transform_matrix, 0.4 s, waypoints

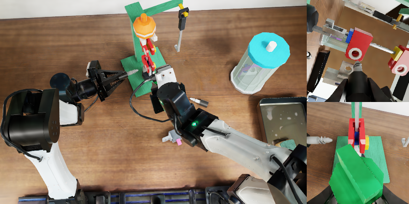R 340 -19 170, 81 28 -51, 34 -94 2, 33. L 384 105 150, 35 -94 0, 36 14 92, 22. Camera -1 5 890, 36 0 -93, -4 -100 -1
right matrix: 0.475 0.335 0.814 0.340 0.190 -0.942 0.277 -0.019 0.859 0.023 -0.511 0.170; gripper: 0.033
left matrix: 0.863 0.361 0.353 0.384 0.325 0.138 -0.936 0.105 -0.387 0.922 0.002 0.150; gripper: 0.022

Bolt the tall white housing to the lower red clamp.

right matrix: 0.476 0.338 0.812 0.342 0.190 -0.941 0.280 -0.018 0.858 0.021 -0.513 0.170; gripper: 0.000
left matrix: 0.864 0.364 0.347 0.383 0.318 0.140 -0.938 0.102 -0.390 0.921 0.006 0.148; gripper: 0.000
